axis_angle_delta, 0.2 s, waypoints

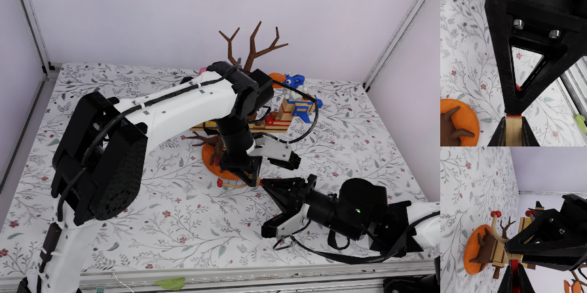R 205 -12 164, 64 72 -27, 19 20 96, 8. L 222 17 158, -29 -42 -86, -89 45 7, 16. Camera -122 206 699, 62 -18 -77, -10 -98 15

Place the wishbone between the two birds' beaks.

right position: 0.0 0.0 0.0; gripper: 0.0
left position: 0.0 0.0 0.0; gripper: 3.6
